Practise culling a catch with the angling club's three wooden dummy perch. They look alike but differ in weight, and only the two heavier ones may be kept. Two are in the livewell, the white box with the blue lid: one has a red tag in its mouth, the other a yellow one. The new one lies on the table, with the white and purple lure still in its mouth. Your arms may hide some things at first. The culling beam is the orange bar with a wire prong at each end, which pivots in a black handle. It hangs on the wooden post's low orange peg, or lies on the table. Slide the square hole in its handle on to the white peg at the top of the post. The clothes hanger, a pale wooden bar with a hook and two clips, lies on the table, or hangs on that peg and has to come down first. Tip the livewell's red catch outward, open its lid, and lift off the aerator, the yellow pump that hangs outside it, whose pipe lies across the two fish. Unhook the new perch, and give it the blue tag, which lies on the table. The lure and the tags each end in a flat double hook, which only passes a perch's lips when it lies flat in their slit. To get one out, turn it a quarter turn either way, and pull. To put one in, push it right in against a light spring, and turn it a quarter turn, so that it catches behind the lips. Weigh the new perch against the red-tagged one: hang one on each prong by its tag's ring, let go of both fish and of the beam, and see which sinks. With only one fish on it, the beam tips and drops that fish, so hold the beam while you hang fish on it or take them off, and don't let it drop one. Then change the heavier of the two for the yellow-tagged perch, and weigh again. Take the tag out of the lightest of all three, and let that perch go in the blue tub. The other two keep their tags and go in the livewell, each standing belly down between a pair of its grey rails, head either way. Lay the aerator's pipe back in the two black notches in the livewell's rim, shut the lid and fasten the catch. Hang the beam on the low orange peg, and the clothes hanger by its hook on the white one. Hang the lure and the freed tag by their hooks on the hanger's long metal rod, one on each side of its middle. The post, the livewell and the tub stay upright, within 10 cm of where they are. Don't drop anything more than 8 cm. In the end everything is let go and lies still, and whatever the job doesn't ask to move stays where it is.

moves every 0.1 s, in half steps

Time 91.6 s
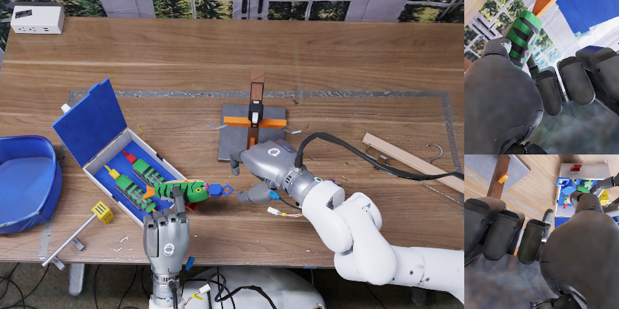C566 R506734338475597501510503401032e617717279 L469758339482541589481409538027e421739218

R542468514504506509500 L493486496497504487490
R544470514504508507500 L497486497497504487490
R554464515502510509500 L495490496493506481490e488484474
R566456522503512511500 L491484495491508479490e484480469
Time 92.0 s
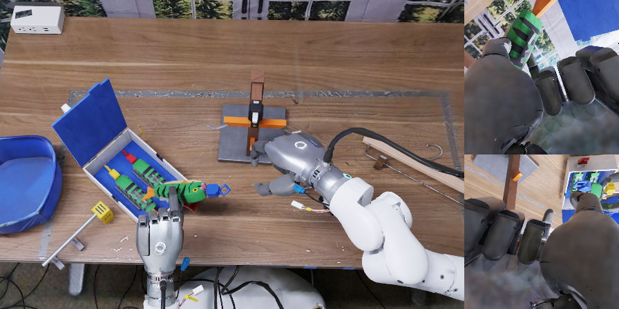C566 R515727340469595503505505400032e624715271 L468757338491547588472414543027e418736215

R543470516504508507500e518502455 L490488497495504486490
R539470525505510504500e506504477 L490488497495504486490
R539460533503510505500 L495488496493506479490
R548448544505512505500 L493484496492506477490
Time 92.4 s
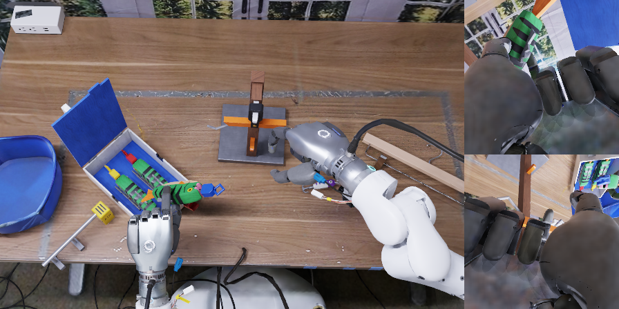C566 R522720345465594507499507400032e626714266 L467756338501553585464421550027e415733211

R535448555508510500500 L494482500494506478490
R519450561507508496500 L493484502494508478490e494484476
R509448565508508494500 L493486502494508478490e497486472
R505464543507506496500 L489490501495502486490
